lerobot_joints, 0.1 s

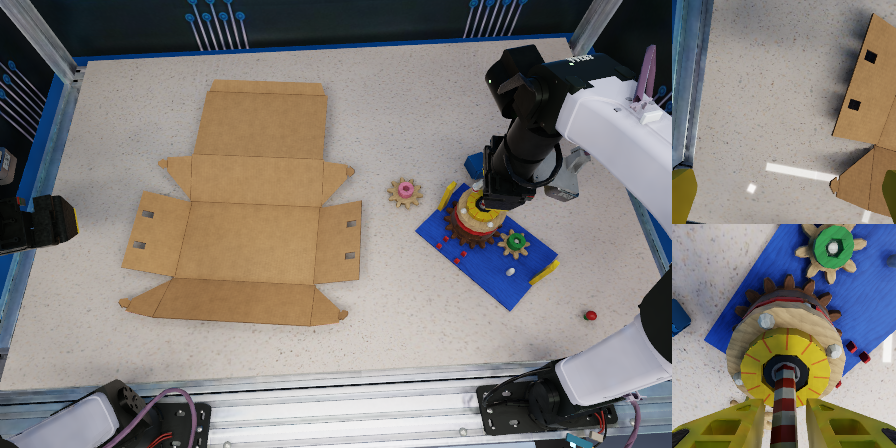R joints 8 97 80 -72 1 110, 307 -254 120, 3 -1 -100, -98 18 -3, 20. L joints 31 73 71 -69 6 16, 246 416 191, 34 6 -94, 18 -98 0, 93. Camera -1 6 696, 42 -1 -91, -5 -100 -1
{"right_j1.pos": 7.9, "right_j2.pos": 97.2, "right_j3.pos": 80.3, "right_j4.pos": -71.6, "right_j5.pos": 0.9, "right_j6.pos": 110.1, "right_grip.pos": 22, "left_j1.pos": 31.1, "left_j2.pos": 73.4, "left_j3.pos": 71.1, "left_j4.pos": -68.7, "left_j5.pos": 5.7, "left_j6.pos": 16.3, "left_grip.pos": 99}

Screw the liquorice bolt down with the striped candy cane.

{"right_j1.pos": 7.5, "right_j2.pos": 98.4, "right_j3.pos": 81.2, "right_j4.pos": -72.2, "right_j5.pos": 0.0, "right_j6.pos": 107.7, "right_grip.pos": 69, "left_j1.pos": 31.1, "left_j2.pos": 73.4, "left_j3.pos": 71.1, "left_j4.pos": -68.7, "left_j5.pos": 5.7, "left_j6.pos": 16.3, "left_grip.pos": 100}
